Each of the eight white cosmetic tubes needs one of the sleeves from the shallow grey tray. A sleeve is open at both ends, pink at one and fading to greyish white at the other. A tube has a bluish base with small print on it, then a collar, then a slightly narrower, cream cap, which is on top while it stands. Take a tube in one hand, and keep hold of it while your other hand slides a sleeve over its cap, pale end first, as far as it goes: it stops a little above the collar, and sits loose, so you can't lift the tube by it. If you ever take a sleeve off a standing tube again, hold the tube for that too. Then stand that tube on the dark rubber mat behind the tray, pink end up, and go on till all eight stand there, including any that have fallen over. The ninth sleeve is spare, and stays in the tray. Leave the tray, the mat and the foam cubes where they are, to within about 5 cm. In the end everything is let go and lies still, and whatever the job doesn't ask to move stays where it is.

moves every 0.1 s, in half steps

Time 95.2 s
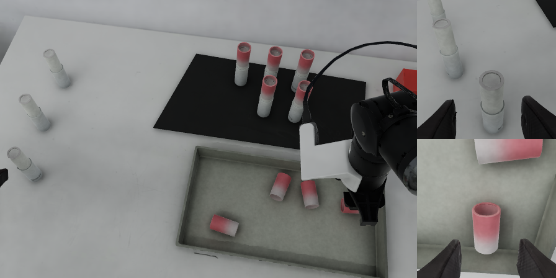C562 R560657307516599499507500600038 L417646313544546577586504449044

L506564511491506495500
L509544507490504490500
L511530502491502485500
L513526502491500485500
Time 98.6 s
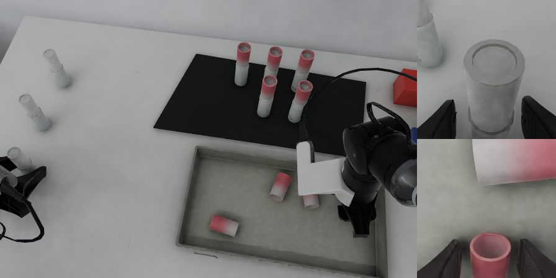C562 R561670306515599499507500600038 L424664323547548574585498447044

hold
hold
hold
R500500500500500500478 L500500500500500500467
R500500500500500500478 L500500500500500500467
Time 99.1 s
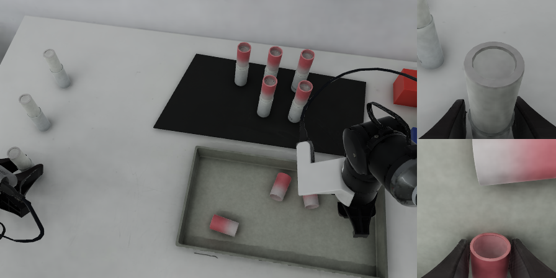C562 R561670306515599499507500600025 L424664323547548574585498447027

R500476500500500500490 L500478500500500498481
R500452498500500500493 L500456500500500498489
R480418501525494494493 L513432502499504496489
R459390507549486490493 L523420502499508496489
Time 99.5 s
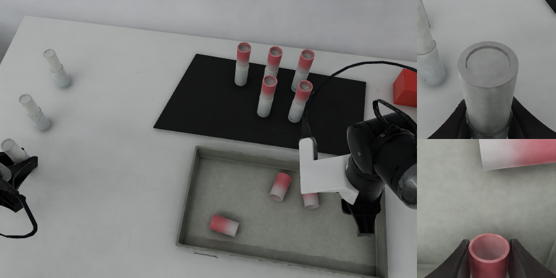C562 R561665306516599501506498600024 L425657323548548574584500446023

R431392510574478495490 L565430513500524498490
R413408515588472503490 L601446521500538500490
R404420518591468521490 L627470529500548500490
R397422524590466538490 L636486536502550500490
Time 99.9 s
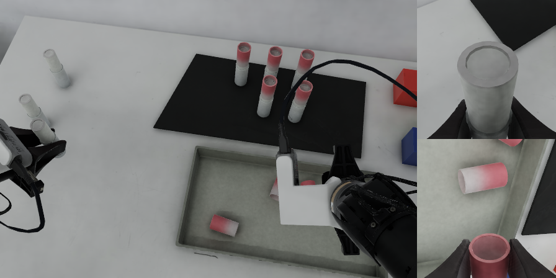C562 R548648305512586549493452587024 L443646327565547560566503425023

R389420525580462553490 L640500537504548497490
R378416523570458565490 L642510535506548497490
R372410520553454574490 L644510526509546494490
R369406514542450582490 L647506520511546494490
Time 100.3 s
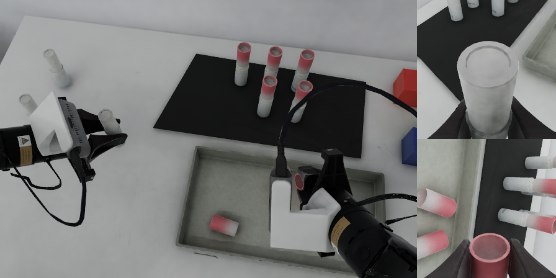C562 R533638307476562575499423564024 L467648331581545538540506408023

R369402508522444583490 L649504507513546492490
R366402500508436584490 L650500499514544489490
R371412496493430576490 L649500483516544487490
R380416498483428570490 L648498473516544487490
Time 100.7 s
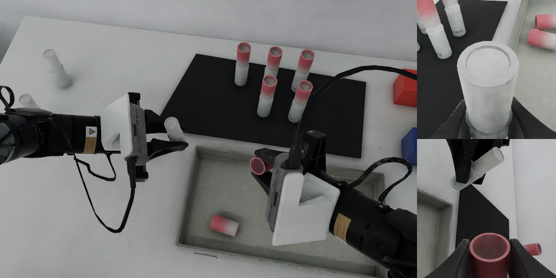C562 R515627308433542562509422562024 L493651329590540515511512401023

R413440499482442552490 L644488465517542483490
R439462500486456539490 L640480462517540481490
R464472502493476528490 L610462465515530483490
R477470506495488521490 L582446472513522484490
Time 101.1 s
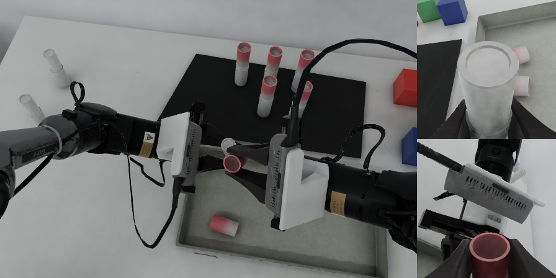C562 R508626307417537542504429570024 L514651321594534494487521403023

R483464507499496518490 L542434485508510486490
R485462507499498520490 L513428492504502489490
R485462507499498520490 L500440502501494492490
R485462507499498520490 L499448508501492492490
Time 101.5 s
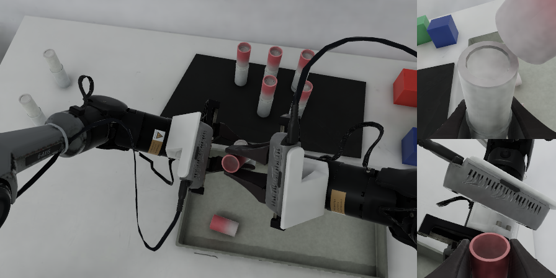C562 R507625307416535540504429570024 L517646318594532490481524405023

R487468508501500516490 L500462510499492494490
R493476507500502512490 L500470510499492494490
R497486505499502508490 L500470510499492494490
R496494501 L500468512499492492490
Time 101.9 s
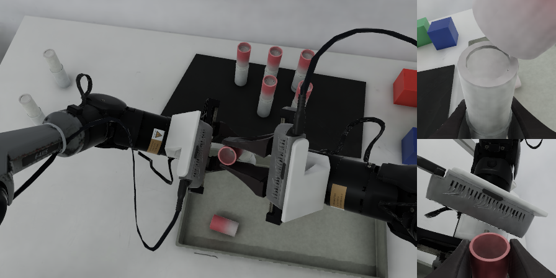C562 R506621308414530541508429570024 L517644318594532490482524405023

L500474512499492494490
L500482510499494494490
L499492506
L501498504
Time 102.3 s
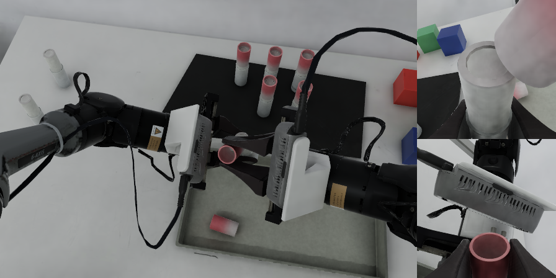C562 R506621308414530541509430570024 L518642319595530492485524404023

hold
hold
hold
R504508501500498502490
R509516503503498504490
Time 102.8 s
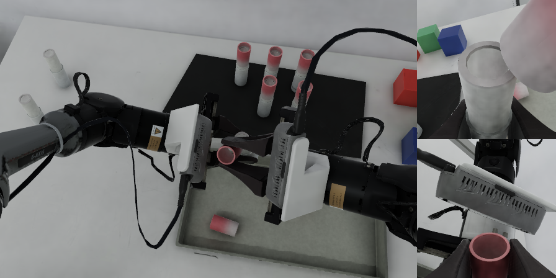C562 R506621308413529540509430571024 L518641319595529492485524404023

R509516507
R510514509
R514510502
R520506497
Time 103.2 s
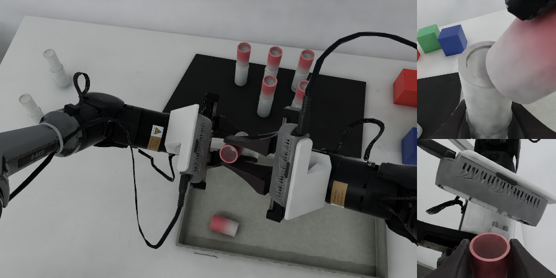C562 R507623310413527541510429570024 L518641319595529492485524404023

R518504501
R514504502
R499506506
R488508514
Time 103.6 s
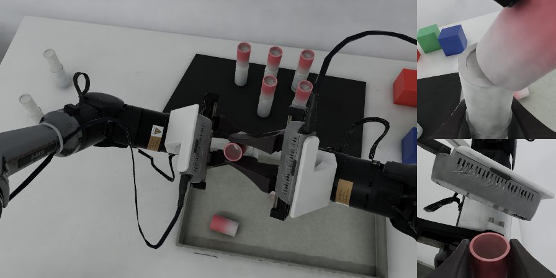C562 R507622310412526540511429570024 L518642319595529493485524404023

R491506520
R499504520
R516500520496504499490 L503500495
R527498518494504499490 L505500491
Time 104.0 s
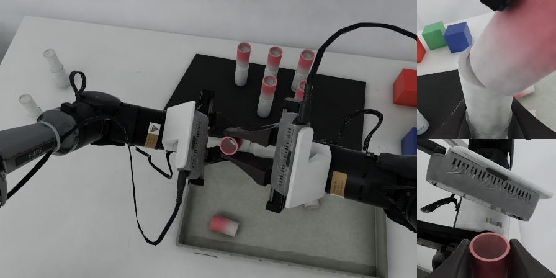C562 R507622313412526539511430570024 L517642321595529494487524404023

R530496521486506502490 L506500489
R524494522481508505490 L503500493
R517494528471514511490 L501500494
R511496529466516514490 L501500496
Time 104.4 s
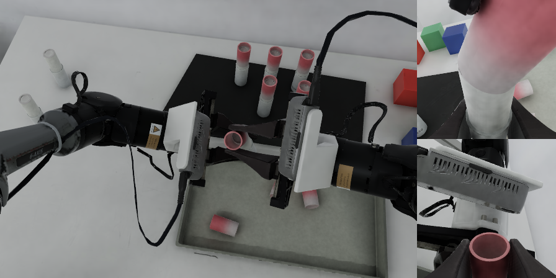C562 R508622314411527537515441579024 L517641320595529494487524404023

R510500525462518515490 L501500496
R511504518462518515490 L501500494
R512510512464518514490 L503500493
R510512509466516514490 L501500496
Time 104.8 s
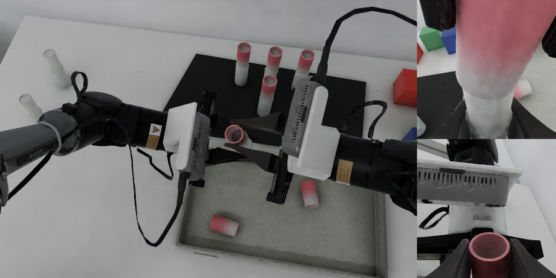C562 R508621315411527538525460588024 L517642320595529493486524404023

R509520507471514511490
R511526502477512508490
R513536502486510502509
R515542506492508499500
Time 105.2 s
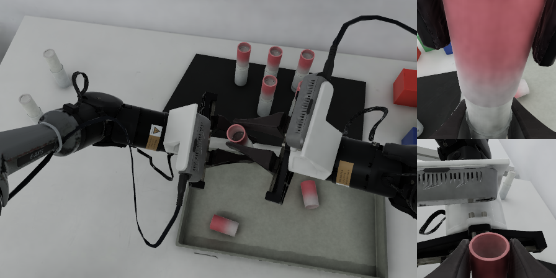C562 R509623316412526539532471590024 L517642319595530492485524404023

R515542506496504499500
R513538506 L499498504
R511528502 L499498506
R508518501 L499498504
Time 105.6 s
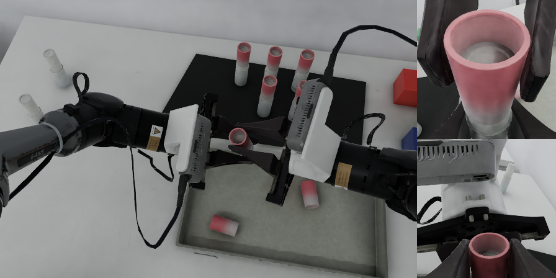C562 R510627317412526540533472590025 L518642319595530492485524404023

R508516499 L499498504
R508514499 L499498504
R508514499
R508512497
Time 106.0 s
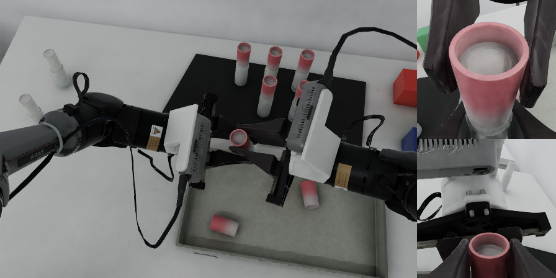C562 R510628317412526540533472590025 L518642319595529492485523404023

R506508497
R506506499
R506506499
R504506497
R504504499
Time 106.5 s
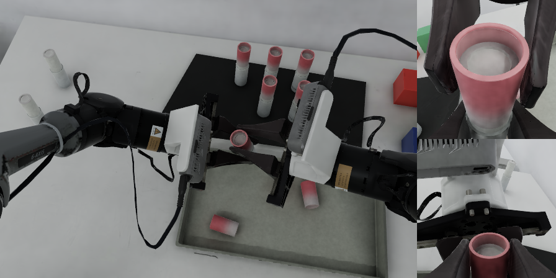C562 R510628317412526540533472590025 L518642319595530492485524404023

R504504499
R502504500
R502504500
R502504500
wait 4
R502502500500502498514
R500502500500502498514
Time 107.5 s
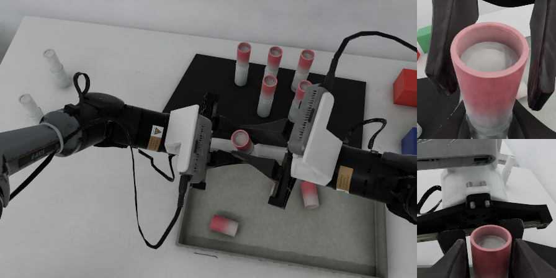C562 R511630317413528541533472590031 L518642319595529492485524404023

R515490491500500500507
R525470481
R529478469511516492500 L496510515493484505490
R522488460517534481500 L493516532488468510490
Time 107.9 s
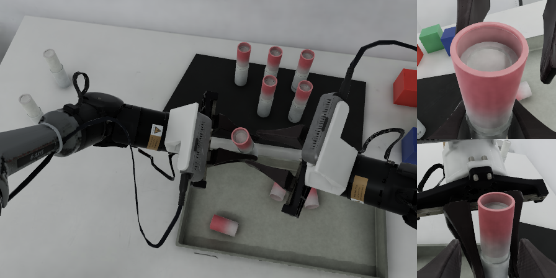C562 R517632313418533547538470587038 L518641320595530496489523403023

R500508464522546460500 L487532567474438517490
R485522472521548446500 L482546594465416520490
R476532478507542436500 L484552622463408519490
R474538476495534432500 L487552638464410514490
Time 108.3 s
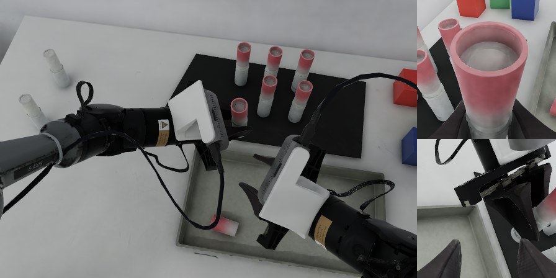C562 R516638307447552567544449574038 L515646337586540532531509405023

R479530483482528442500 L491554639473422507490
R477514486481514459500 L495546590483452505490
R469514485469508461500 L500550583486460502490
R459530476445500461500 L506554558492476503490
